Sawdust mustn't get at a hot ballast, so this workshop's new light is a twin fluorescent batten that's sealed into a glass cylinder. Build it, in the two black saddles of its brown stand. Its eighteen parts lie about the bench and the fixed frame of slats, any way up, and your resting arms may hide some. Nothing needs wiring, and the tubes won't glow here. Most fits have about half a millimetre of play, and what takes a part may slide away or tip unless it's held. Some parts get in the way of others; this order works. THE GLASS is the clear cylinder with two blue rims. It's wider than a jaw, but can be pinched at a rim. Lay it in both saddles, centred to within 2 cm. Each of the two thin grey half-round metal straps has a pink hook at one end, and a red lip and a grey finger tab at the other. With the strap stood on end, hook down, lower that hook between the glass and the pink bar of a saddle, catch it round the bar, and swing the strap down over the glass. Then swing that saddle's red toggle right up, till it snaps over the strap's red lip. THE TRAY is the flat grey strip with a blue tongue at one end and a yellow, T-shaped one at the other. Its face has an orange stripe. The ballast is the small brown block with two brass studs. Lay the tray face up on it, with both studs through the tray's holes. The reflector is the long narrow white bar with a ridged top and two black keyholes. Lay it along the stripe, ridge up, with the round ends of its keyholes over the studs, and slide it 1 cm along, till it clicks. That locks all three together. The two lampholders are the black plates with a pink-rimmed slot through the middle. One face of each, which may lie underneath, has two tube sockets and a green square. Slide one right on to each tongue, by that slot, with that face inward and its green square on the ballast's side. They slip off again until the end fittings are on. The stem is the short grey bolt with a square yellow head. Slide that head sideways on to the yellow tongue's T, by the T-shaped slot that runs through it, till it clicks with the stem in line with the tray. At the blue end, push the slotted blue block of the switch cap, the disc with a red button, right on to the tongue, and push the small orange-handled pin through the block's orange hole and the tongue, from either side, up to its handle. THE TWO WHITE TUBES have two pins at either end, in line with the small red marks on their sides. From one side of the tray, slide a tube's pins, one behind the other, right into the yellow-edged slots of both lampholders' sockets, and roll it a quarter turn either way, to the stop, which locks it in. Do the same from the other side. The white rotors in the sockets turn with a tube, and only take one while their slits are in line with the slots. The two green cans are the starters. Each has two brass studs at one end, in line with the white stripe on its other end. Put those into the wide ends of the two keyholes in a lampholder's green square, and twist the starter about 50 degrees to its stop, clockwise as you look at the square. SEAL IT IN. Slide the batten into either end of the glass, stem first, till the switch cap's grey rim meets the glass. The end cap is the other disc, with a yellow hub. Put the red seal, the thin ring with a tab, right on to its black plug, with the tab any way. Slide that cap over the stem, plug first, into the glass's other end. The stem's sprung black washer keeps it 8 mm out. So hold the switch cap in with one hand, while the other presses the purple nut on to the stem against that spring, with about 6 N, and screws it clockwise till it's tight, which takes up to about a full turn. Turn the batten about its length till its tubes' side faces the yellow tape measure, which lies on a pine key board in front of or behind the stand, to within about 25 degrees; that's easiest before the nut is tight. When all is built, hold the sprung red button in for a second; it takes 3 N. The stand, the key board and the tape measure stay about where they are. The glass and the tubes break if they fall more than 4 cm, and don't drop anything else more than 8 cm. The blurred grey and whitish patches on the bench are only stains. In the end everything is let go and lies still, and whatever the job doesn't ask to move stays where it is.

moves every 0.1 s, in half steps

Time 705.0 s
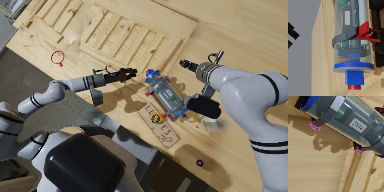C577 R528632306485584552410467529042e553571213 L473659311588536531470592475028e356628256

R544510482499502496500e514514480 L436502518494500517500
R548516478497504494500 L429502522494500520500
R530508488 L456502512496500513500
R530506488500504497500 L457502511497502511500
R540510483500504494500 L442502515493502515500
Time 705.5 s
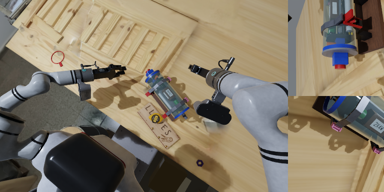C577 R537635302490585551410470531042e555573209 L459660315583549528459586471028e348616260

R551512481499504493500 L426502525494498520500
R531508489 L455502514496500513500
R531508486500504497500 L456504512496500513500
R541510482499504496500 L440502519493500515500
R550512479499504493500 L428502523493500518500
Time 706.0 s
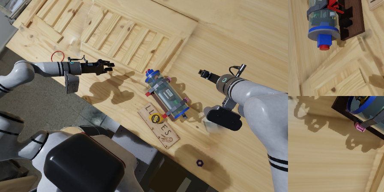C577 R547638298495586550409475534042e557573205 L444660319575561526448578467028e343605263

R530506488 L457500514496500513500
R531508486500502497500 L457500514496500513500
R540510483499502496500 L442500518494500514500e494474506
R550512479497506494500 L429500525493498518500e494470506
R530506488e504512490 L457500511494500511500
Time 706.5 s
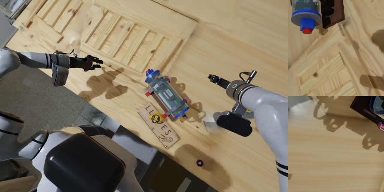C577 R556640294499587550409479536042e559574201 L430660324566571522438569463028e342597265

R533508488500504497500e506514489 L459498512497500511500
R538514485499502496500 L443500516494500514500
R548516478497504494500 L429498525493500518500
R531506486 L460496514496500510500
R531506486500504497500 L463494514497500511500
